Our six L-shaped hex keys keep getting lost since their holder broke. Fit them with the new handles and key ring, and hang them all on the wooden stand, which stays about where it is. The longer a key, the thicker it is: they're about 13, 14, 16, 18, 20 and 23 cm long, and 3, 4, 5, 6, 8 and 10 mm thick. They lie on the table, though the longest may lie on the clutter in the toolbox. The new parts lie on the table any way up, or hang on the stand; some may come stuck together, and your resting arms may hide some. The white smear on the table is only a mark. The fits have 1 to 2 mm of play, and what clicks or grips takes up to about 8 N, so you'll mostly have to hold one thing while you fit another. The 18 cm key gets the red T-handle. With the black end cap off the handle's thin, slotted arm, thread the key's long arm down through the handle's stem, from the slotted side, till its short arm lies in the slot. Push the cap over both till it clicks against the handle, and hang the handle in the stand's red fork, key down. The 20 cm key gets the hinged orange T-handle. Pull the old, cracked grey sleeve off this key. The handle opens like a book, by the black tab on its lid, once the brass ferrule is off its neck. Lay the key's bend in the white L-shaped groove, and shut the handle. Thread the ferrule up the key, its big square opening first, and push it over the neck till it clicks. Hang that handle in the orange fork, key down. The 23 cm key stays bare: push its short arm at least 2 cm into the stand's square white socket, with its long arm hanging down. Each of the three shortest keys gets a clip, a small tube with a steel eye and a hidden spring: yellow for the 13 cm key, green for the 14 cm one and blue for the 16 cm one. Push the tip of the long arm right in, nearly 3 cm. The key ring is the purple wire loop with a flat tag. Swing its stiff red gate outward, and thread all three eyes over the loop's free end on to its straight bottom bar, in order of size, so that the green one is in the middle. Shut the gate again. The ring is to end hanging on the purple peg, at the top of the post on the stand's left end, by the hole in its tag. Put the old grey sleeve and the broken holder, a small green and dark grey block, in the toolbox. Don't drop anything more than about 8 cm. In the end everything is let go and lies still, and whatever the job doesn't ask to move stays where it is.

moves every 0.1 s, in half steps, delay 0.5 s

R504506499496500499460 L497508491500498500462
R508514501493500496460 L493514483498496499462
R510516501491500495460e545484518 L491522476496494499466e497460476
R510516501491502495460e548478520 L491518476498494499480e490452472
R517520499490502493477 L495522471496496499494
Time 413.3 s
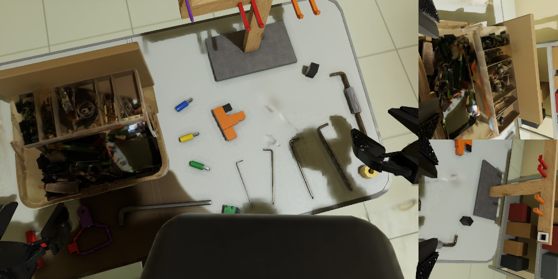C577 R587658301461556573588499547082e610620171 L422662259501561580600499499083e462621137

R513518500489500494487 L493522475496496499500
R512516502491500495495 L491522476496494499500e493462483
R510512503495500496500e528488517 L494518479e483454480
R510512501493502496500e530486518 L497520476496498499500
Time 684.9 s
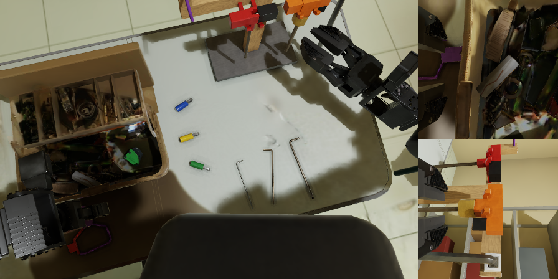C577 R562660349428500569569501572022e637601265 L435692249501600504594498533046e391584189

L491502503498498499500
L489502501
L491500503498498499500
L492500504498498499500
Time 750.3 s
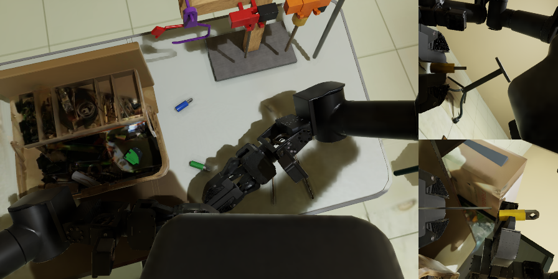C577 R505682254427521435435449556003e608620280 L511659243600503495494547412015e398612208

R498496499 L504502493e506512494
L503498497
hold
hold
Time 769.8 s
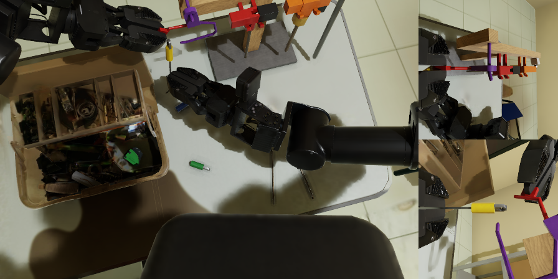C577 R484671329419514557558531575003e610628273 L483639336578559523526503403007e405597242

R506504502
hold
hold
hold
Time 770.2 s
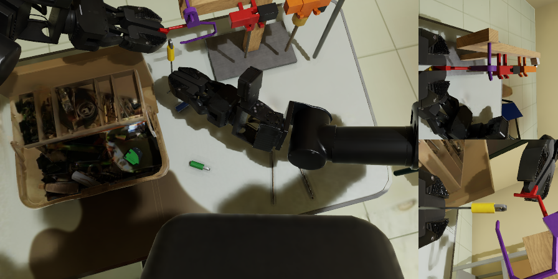C577 R485671330419514557558531575003e611627273 L483639336578559523526503403007e405597242

R506504500500510494498
R508504501500520485498
R502502492499520485498
R500498494500518487498
R503498497501510492498
R503500497
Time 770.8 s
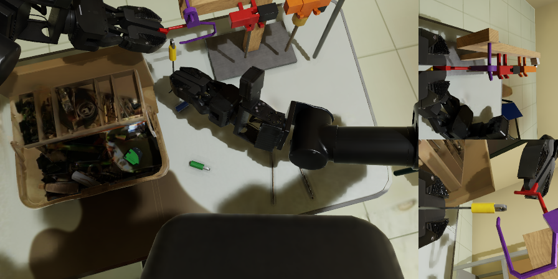C577 R486672330420515558560531574003e611627272 L483639336578559523526503403007e405597242

R508504501
R510504501
R511504499
R511506499
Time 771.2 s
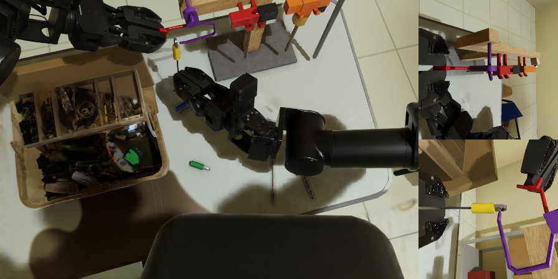C577 R488673331431522569573524564003e610628273 L483639336578559523526503403007e405597242

R511506499
R510504501
R508504502
R508504501501500498498
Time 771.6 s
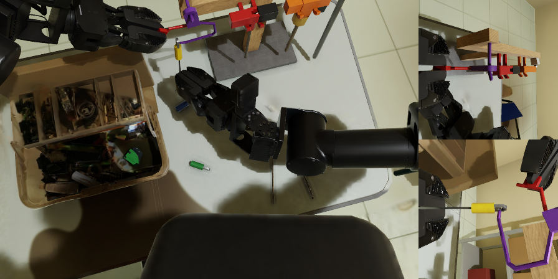C577 R490673331432523569573523564003e611627273 L483639336578559523526503403007e405597242

R510504501501500496498
R510502501502500494498
R506502500
R508500501501500496498
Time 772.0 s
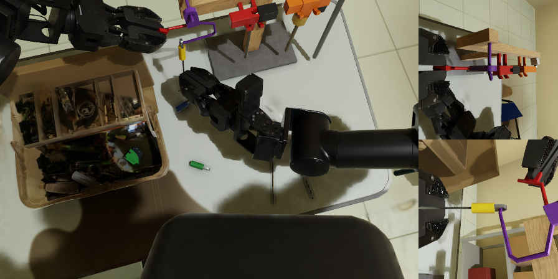C577 R491674331432523569573524564003e612626272 L483639336578559523526503403007e405597242

R510502501502500494498
R510500503
R506500500501500496498e507502492
R508500501501500496498e507502492
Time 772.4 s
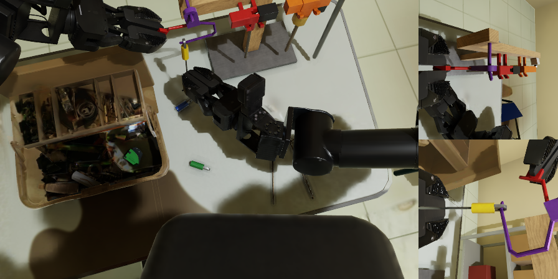C577 R493674332432524570574521564003e614626272 L483639336578559523526503403007e405597242

R510500503503500497498
R510500503504500495498
R508502502
R508500502504500495498
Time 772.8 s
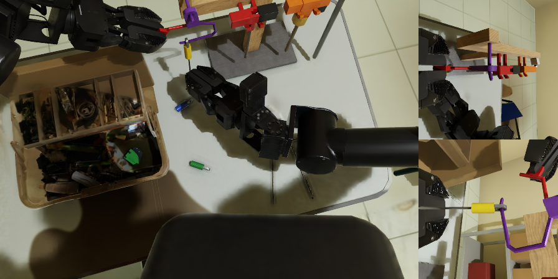C577 R495674332433525570574519564003e615625272 L483639336578559523526503403007e405597242

R508500502504500495498
R510500503504500495498
R508500502
R508500502503500497498
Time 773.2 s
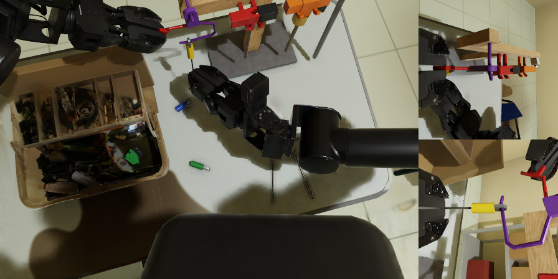C577 R497674333434526571575516564003e616624271 L483639336578559523526503403007e405597242

R508500501504498495498
R510500503502500494498
R508498502502500494498
R508500502
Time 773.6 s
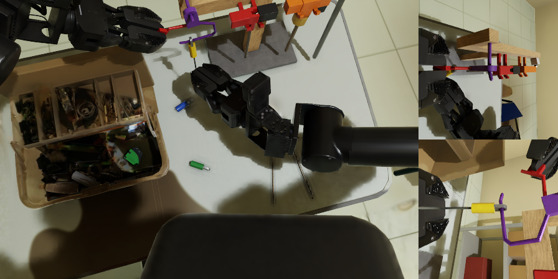C577 R499674334435526571575512565003e617623271 L483639336578559523526503403007e405597242

R510500503504500495498
R510500503504500495498
R508500502
R508500502503500497498
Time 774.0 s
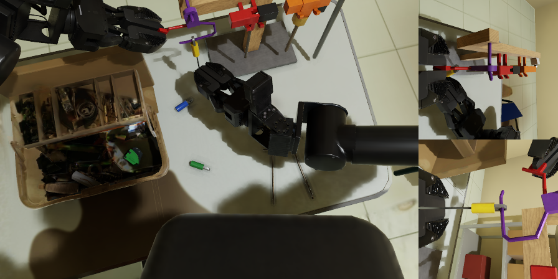C577 R501674334436527572576509565003e618622272 L483639336578559523526503403007e405597242

R508500502504500495498
R510500503504500495498
R508500502
R508502502505500497498
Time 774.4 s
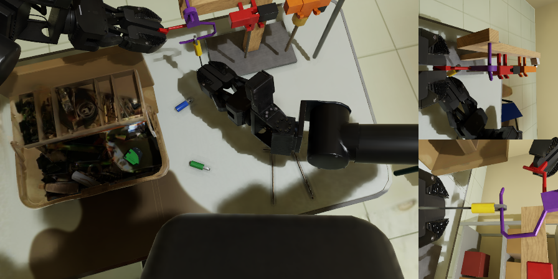C577 R503674335436527572576505565003e619621272 L483639336578559523526503403007e405597242

R507500504506498500498
R510502507506498500498
R509502505
R507502504504500501498
